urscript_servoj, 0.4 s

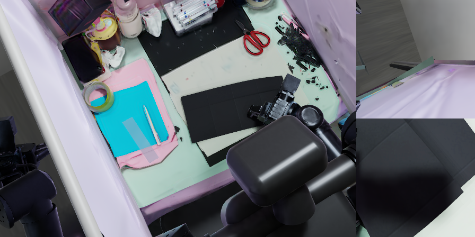R joints 29 -5 -3 -109 -91 32 -78, 201 -218 -7, 0 2 -100, -86 -51 -1, 101. L joints -8 52 9 -115 17 82 -46, 460 430 289, 52 -23 -82, -40 -92 1, 107. Camera 105 183 1462, 17 -10 -98, -51 -86 0
servoj([0.4995, -0.0905, -0.0478, -1.9061, -1.5897, 0.5521, -1.3662]) # right
rq_move(13) # right
servoj([-0.1464, 0.9151, 0.1501, -2.0112, 0.3008, 1.4269, -0.8099]) # left
rq_move(0) # left

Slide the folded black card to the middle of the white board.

servoj([0.4859, -0.1757, 0.0271, -1.8904, -1.6360, 0.4582, -1.3536]) # right
rq_move(15) # right
